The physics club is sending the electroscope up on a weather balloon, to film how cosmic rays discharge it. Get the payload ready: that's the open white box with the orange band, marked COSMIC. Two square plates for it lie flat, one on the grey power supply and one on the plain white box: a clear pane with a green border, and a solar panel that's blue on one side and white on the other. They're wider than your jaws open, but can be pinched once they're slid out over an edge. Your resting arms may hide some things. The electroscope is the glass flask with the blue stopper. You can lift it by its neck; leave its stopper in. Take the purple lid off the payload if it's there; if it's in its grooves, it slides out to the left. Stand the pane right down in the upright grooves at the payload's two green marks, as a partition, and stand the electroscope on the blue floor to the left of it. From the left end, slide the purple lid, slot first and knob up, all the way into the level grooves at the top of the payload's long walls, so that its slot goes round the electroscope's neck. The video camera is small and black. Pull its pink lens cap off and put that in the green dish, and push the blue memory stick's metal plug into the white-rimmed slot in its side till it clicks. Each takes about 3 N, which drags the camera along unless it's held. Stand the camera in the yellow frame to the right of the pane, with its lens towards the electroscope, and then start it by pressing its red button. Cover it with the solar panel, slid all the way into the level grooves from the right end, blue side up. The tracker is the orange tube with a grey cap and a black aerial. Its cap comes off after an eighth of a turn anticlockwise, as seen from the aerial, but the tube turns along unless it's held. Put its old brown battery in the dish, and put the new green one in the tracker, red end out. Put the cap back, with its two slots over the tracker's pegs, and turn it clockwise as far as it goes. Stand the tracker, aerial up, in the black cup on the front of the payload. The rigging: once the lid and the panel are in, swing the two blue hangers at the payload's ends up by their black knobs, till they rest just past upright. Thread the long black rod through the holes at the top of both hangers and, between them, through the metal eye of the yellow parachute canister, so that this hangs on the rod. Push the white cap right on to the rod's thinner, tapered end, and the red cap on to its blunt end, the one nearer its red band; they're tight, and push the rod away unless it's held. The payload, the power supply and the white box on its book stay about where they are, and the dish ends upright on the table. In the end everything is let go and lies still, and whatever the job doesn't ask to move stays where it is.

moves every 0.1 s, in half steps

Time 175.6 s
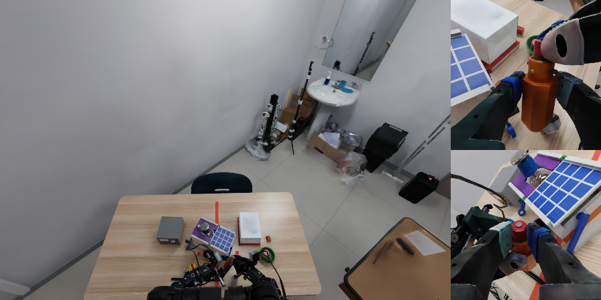C545 R517753326428525565564558549013e569719246 L515760324584529545551485415030e433731268

hold
hold
R500500500500500500515
R500500500500500500515
R500500500500500500512
hold
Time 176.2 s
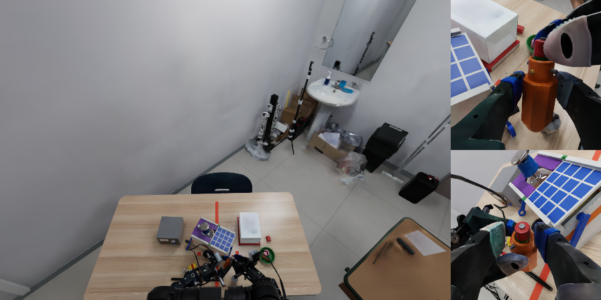C545 R516753326428525565564558549026e569718245 L515760324584530545551485415030e433731268

hold
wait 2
R513496489
R525490477
R532490470
R532490470
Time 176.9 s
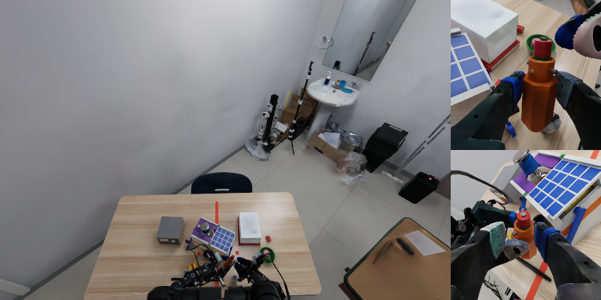C545 R521751322428524565564559550026e572714243 L515760324584530545551485415030e433731268

R519494481e524468497
R506498492e520482505
hold
hold
hold
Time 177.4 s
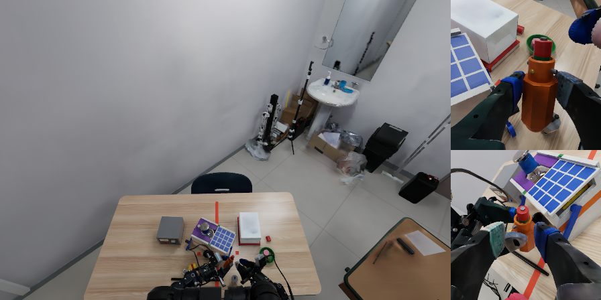C545 R523751321428524565564558550026e574711243 L515760324584530545551485415030e433731268

hold
R506500500502510502523
R512500501504520504523
R522500501506536506513
R530498504510548509500e458498458
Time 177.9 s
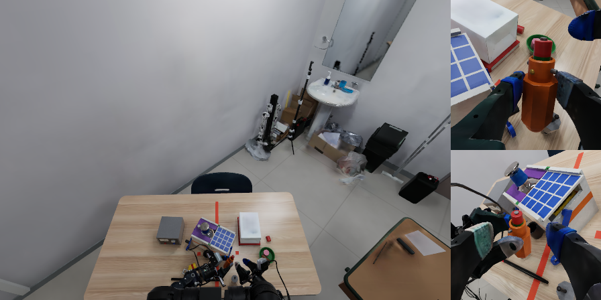C545 R526750321441519578570559540049e570711238 L515760324584530545551485415030e433731268

R526494497518548507500e454500462 L500480506498500492490
R518492491522540501500 L499458510497498486490
R507490482532524494500 L499418520495494476490
R499486478543512484500 L497396524492494470490
R481498481547504478500 L489398527486490465490
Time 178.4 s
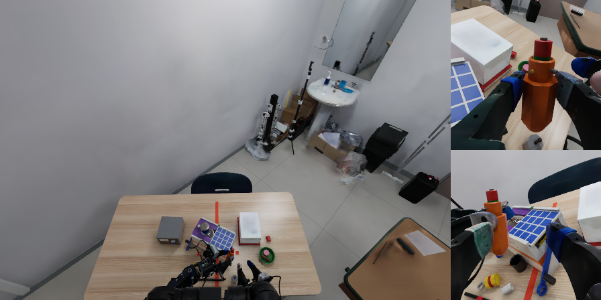C545 R528746318461493592582543538049e559714233 L516743327587516547549469419030e431730268

R467506486551500477500 L479412527482488467490
R450526501549500479500 L460454528469482472490
R441544511547504480500 L449488527457480474490
R445544515535504488500 L449528519455480474490
R457540516522502491500 L457544512459480472490
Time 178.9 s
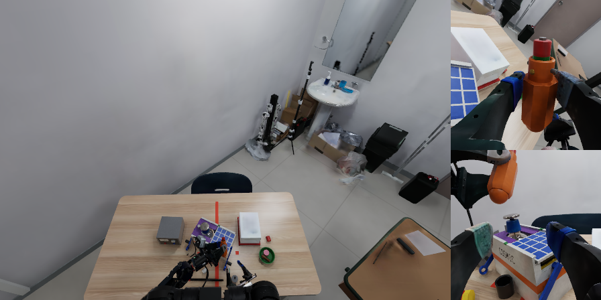C545 R516751318459464584587511547049e549727242 L506736334582507557547434441030e430729265

R480524509510500495500 L484558499470482466490
R492512506 L511554491486484459490
L529546485494490464490
L535538482499494472490
Re512500505 L523516489501496484490
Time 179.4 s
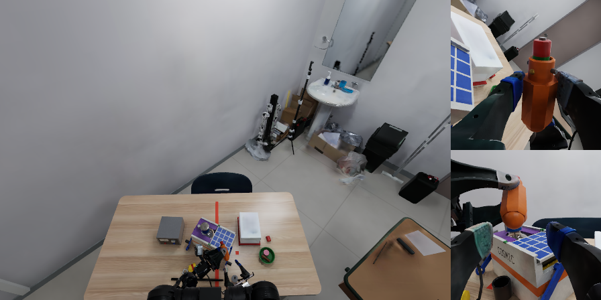C545 R514753319459462583588509547049e547730246 L508746333576490565532420450030e438733260

Re512500505 L512508495496500494490
L504502496
L502502496
L502502496
L502502498
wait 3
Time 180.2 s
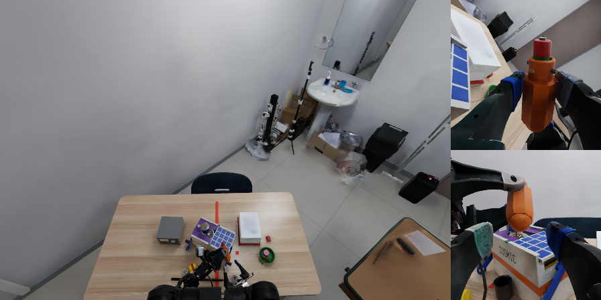C545 R514754319458462583587508548049e548730246 L509746332575489565531419451030e439733260

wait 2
R493494512500500498500
R487486527500500496500
R482478533
R482478533502500498500
R484482529
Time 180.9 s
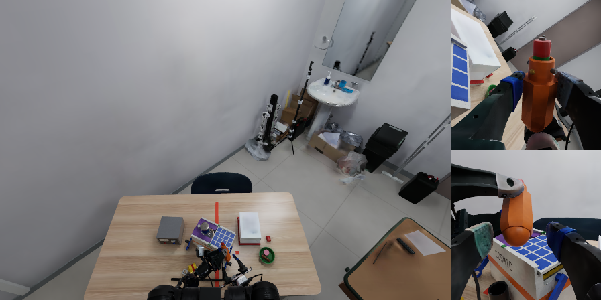C545 R511751325457464583588506548049e548731248 L509746332575489565531419451030e439733260

R484480529
R489486517
R494492506e506502506
Re508500504
hold
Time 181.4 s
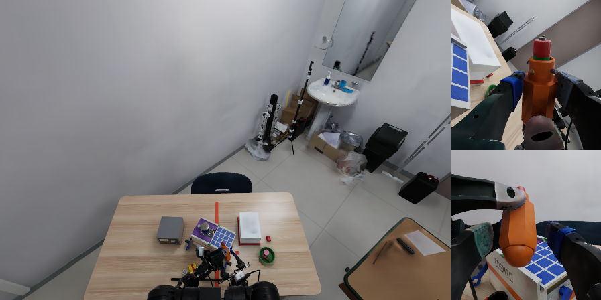C545 R509749328457463583588506548049e548732249 L509746332575489565531419451030e439733260

hold
hold
R500500500500500500460
R500498500500500500460
R500498500500500500464
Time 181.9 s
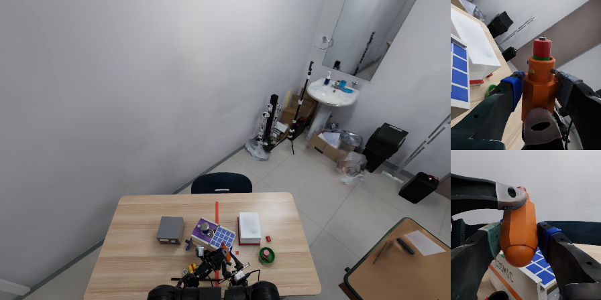C545 R509749328457464583587506548029e548732249 L509746332575489565531419451030e439733260

R500500500500500500471
R500500500500500500471
R500500500500500500471
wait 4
L500500500500500500516
L500500500500500500516
L500500500500500500514
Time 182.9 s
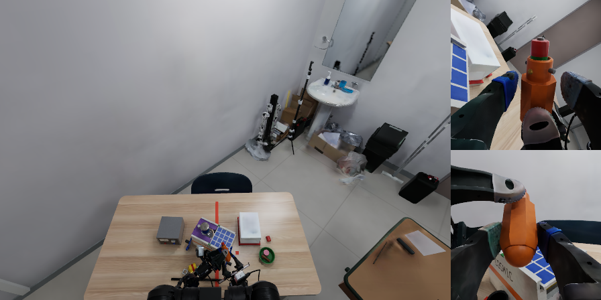C545 R509750328457464583588506548029e548732249 L509746332575489565531419451043e439733260

hold
hold
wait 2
L485502487
L471504472
L460510464
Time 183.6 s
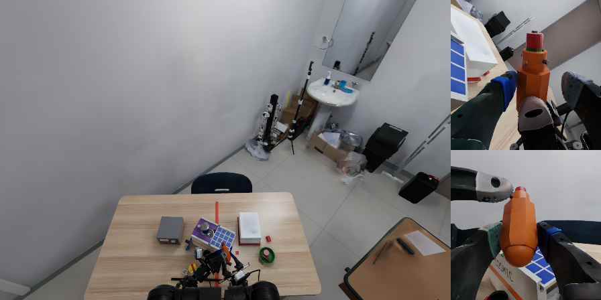C545 R509750328457464583588506548029e548732249 L507746329576488564529418450044e437732258

L456514466
L471510480
L486506493e484490501
L494500500e490496505
hold
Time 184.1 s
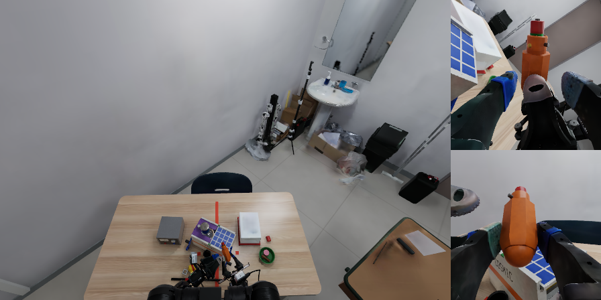C545 R509750328457464583588506548029e548732249 L502748325576489564530418451044e433729255

hold
hold
hold
hold
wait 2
R512498503504500494490 L500500500500500500511
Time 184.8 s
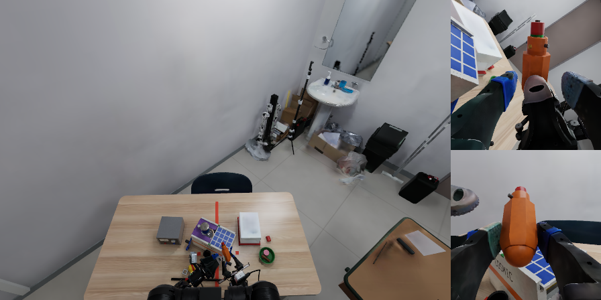C545 R509750328457464583587506548029e549732249 L502747325576489564530418451046e433729256

R522496503509498486490 L500500500500500500511
R540492506517498473490 L504510496506506508507
R554488511524498463490 L508520492509512516500
R567486514528498455490 L513540487514524531500
R571486514530496454490 L519552481520532541500e480496545
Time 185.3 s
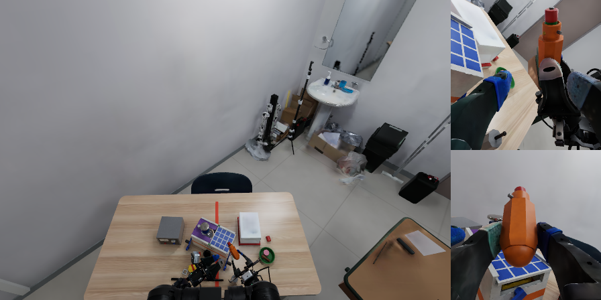C545 R521747330444463574583473549029e558730252 L504752323583496555535427441055e432729259

R569488512528496455490 L519562481524536547500e479496555
R563492513526498459490 L519564483527540549500
R548496508520498469490 L517564485527540549500
R536496508513500477490 L519562483527540549500
R518500503507500488490 L521562483527540549500
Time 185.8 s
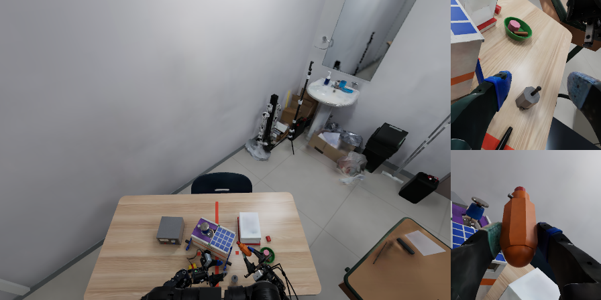C545 R532745331432468566569443544029e567726256 L508769317593527526535460415055e430729270

R510500503 L523560485526538547500e507502554
R504502502 L525558483526538545500e511502557
L525558483528542547500
L523556487526540545500
L527550487524536541500
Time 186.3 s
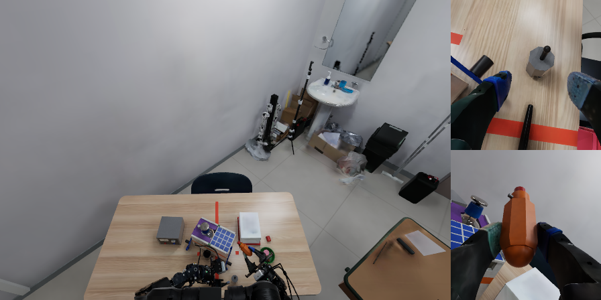C545 R533745332432468565569442544029e568726257 L513785312579561506514491401055e433730281

L522538491518528531500
L520526493515520521500
L510514499507510512500
L506504498
hold
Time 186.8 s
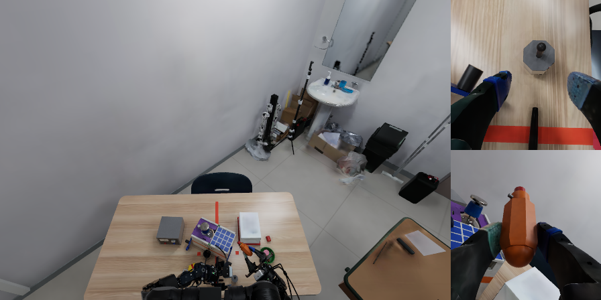C545 R533745332432468566569442543029e568726257 L515789311570571503503500400055e438732284

hold
hold
L512512499
L524522499500502498500
L530526498
L530524500
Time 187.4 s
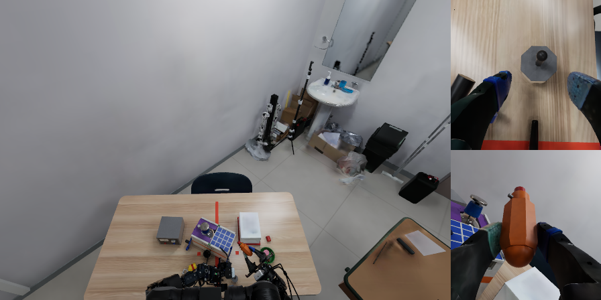C545 R533745332432468566569442543029e568726257 L519794311570571502503500400055e442733285

L528520501
L526520499
L516512501e524510493
L508504498e513506491
L504500498
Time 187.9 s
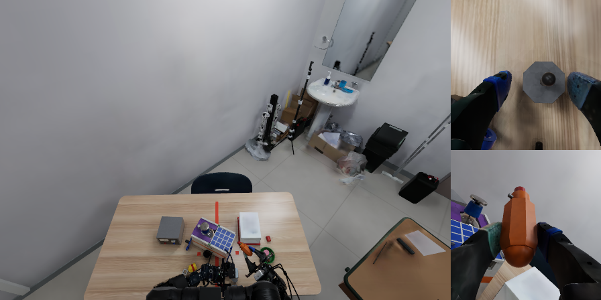C545 R533745332432468566569442543029e568726257 L523797312570571502502501400055e447735286

L502502496
hold
hold
hold
hold
hold
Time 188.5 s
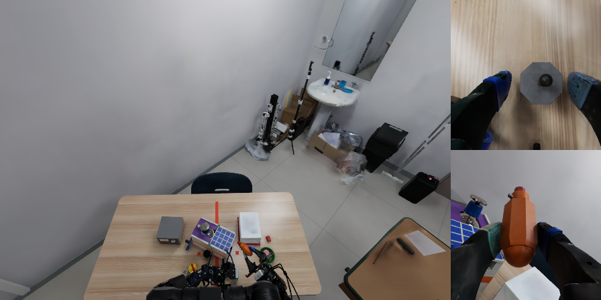C545 R533745332432468566569442543029e568726257 L523797312570571502502500400055e447735285

L500500500500500500460
L500500500500500500460
L500500500500500500460
L498500500500500500469
L500500500500502500468
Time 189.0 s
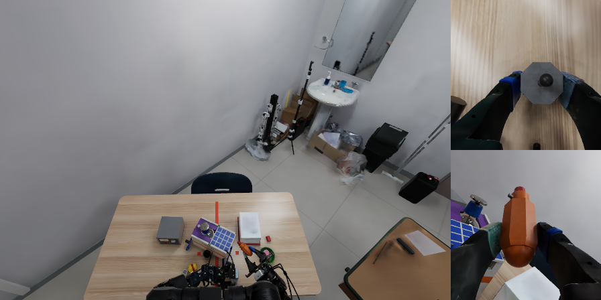C545 R533745332432468566569442543029e568726257 L523797311571571502502500400032e447735285

L500500500500502500468
L498478502
L498456500500498500490
L497414514496482494490
L485394521492468494490
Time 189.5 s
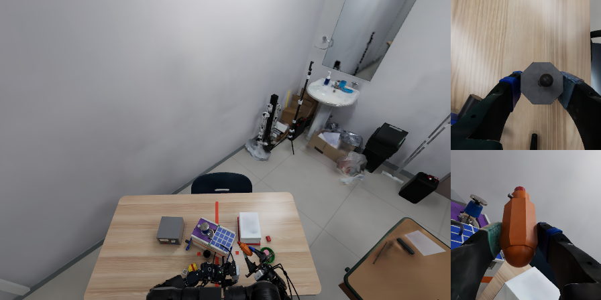C545 R533745332432468566569442543029e568726257 L523785313571570506510498400032e444734283

L476390535483460487490
L470400538473456483490
L465418552465454480490
L467426552459456474490
L465432556457456472490
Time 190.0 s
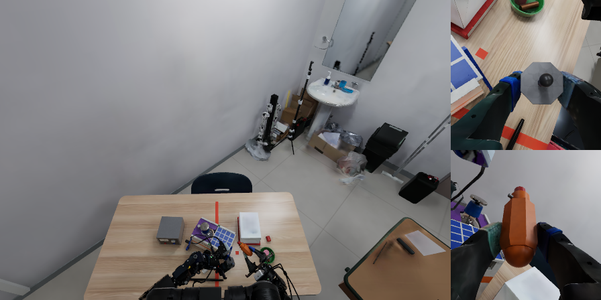C545 R533745332432468566569442543029e568726257 L516763325579560516543465417032e438733280

L465430556457456472490
L465430556455456474490
L467428558457456474490e495496512
L469424560459458472490
L467422560462462470490
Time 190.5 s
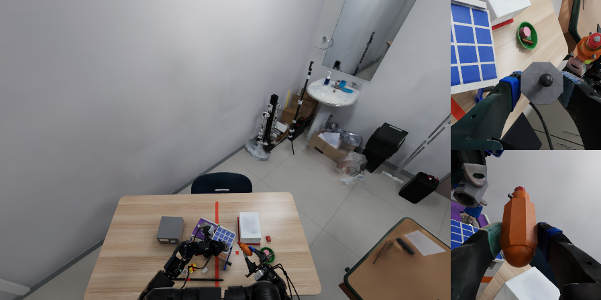C545 R533745332432468566569442543029e567726257 L507746338583549526555426461032e437732281

L477430549470478468490
L488440537480490469490e537514514
R476506499 L505470516489496481490e548520500
R454514500498502500490 L522492499497498488490
R440514499 L523506487496502494490
